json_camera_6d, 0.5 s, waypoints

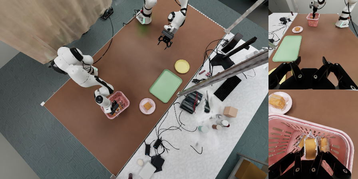R -219 208 1293, 23 38 90, -55 81 -20, 55. L 294 -457 1255, -43 66 62, -77 -63 13, 89. Camera 1405, 0 -21 -98
{"right": {"position": [-0.219, 0.208, 1.293], "rotation": [0.803, 0.451, -0.390, -0.552, 0.809, -0.200], "gripper": 0.055}, "left": {"position": [0.294, -0.457, 1.255], "rotation": [-0.474, 0.416, -0.776, -0.767, -0.628, 0.132], "gripper": 0.089}}

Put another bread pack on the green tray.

{"right": {"position": [-0.215, 0.207, 1.278], "rotation": [0.794, 0.455, -0.403, -0.564, 0.799, -0.209], "gripper": 0.002}, "left": {"position": [0.294, -0.457, 1.255], "rotation": [-0.474, 0.414, -0.777, -0.766, -0.629, 0.132], "gripper": 0.089}}
